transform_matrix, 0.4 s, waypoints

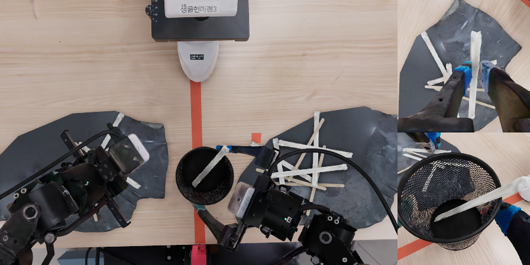R 234 -21 129, 41 82 -40, 89 -45 0, 87. L 256 123 103, 19 -28 -94, -84 -54 -1, 8. Camera 299 -10 706, 1 0 -100, -4 -100 0
right matrix: 0.181 0.894 0.410 0.234 0.358 -0.448 0.819 -0.021 0.916 -0.002 -0.401 0.129; gripper: 0.087
left matrix: 0.507 -0.842 0.186 0.256 -0.794 -0.540 -0.280 0.123 0.336 -0.006 -0.942 0.103; gripper: 0.008

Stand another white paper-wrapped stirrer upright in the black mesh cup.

right matrix: 0.181 0.895 0.408 0.234 0.359 -0.446 0.820 -0.021 0.916 -0.002 -0.402 0.128; gripper: 0.046
left matrix: 0.473 -0.802 0.365 0.259 -0.639 -0.597 -0.485 0.087 0.607 -0.004 -0.795 0.195; gripper: 0.004
